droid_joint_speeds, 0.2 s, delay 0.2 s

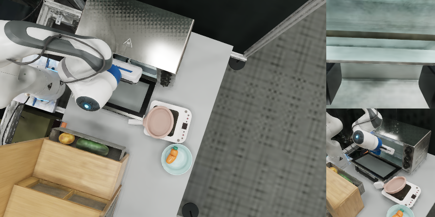R joints 5 -16 12 -160 72 131 96, 336 191 109, -2 71 -71, -100 0 3, 46. Camera 565 26 941, -1 4 -100, 95 31 0

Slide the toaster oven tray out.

[0.02, 0.01, -0.01, 0.00, 0.01, 0.01, -0.01, 0.43]
